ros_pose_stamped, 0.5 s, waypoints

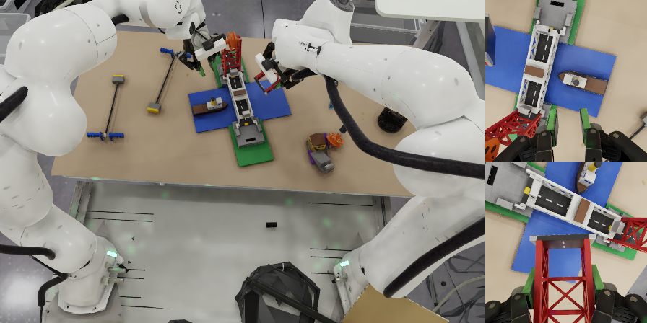R 510 -108 147, 9 37 -93, 73 61 31, 57. L 515 87 167, -15 -22 -96, -56 82 -10, 27. Camera -224 -27 1051, 44 0 -90, 4 -100 2
right_pose: {position: {x: 0.5105, y: -0.1076, z: 0.1469}, orientation: {x: -0.398, y: -0.897, z: -0.190, w: 0.032}}
right_gripper: {position: 0.0568}
left_pose: {position: {x: 0.5153, y: 0.0866, z: 0.1666}, orientation: {x: 0.287, y: -0.948, z: 0.085, w: 0.104}}
left_gripper: {position: 0.0267}

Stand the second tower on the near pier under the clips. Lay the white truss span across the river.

right_pose: {position: {x: 0.4203, y: -0.0868, z: 0.1568}, orientation: {x: -0.194, y: -0.957, z: -0.142, w: -0.161}}
right_gripper: {position: 0.0166}
left_pose: {position: {x: 0.5932, y: 0.2103, z: 0.1452}, orientation: {x: 0.459, y: -0.834, z: 0.192, w: 0.239}}
left_gripper: {position: 0.0268}
